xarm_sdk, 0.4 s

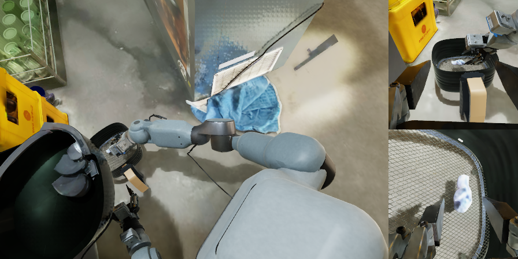R 656 9 90, 47 37 -80, 88 -21 42, 46. L 435 135 339, 83 -36 -42, -40 -92 0, 71. Camera 158 28 1333, 17 -25 -95, -82 -57 0
right.set_servo_cartesian([655.6, 9.0, 89.9, 152.1, -25.0, 88.9])
right.set_gripper_position(386)
left.set_servo_cartesian([435.2, 135.3, 338.7, 179.4, -65.0, -22.9])
left.set_gripper_position(594)

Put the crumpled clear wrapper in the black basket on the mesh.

right.set_servo_cartesian([647.3, -21.4, 186.4, 152.8, -31.5, 82.1])
right.set_gripper_position(398)
left.set_servo_cartesian([435.2, 135.5, 338.5, 179.4, -65.1, -22.9])
left.set_gripper_position(593)
